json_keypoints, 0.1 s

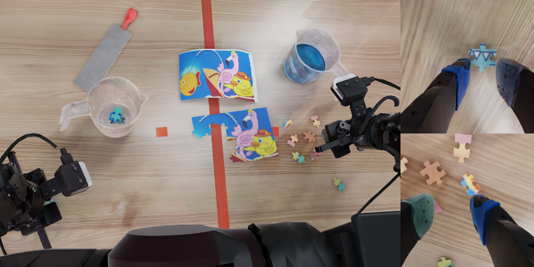R 271 -205 47, 31 11 -94, 37 -93 1, 26. L 154 306 13, 8 -20 -98, -92 -39 0, 19. Camera 2 199 853, 31 -18 -93, -6 -98 17
{"right": {"points": [234.4, -218.9, 160.0, 262.8, -183.9, 46.4, 279.8, -226.9, 46.8]}, "left": {"points": [144.1, 329.5, 130.1, 135.8, 298.3, 12.9, 172.0, 313.4, 12.9]}}

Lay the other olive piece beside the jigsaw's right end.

{"right": {"points": [203.5, -231.0, 162.0, 223.2, -196.0, 46.4, 244.6, -238.0, 47.0]}, "left": {"points": [143.2, 331.2, 142.0, 136.0, 300.8, 24.6, 170.2, 315.2, 24.7]}}
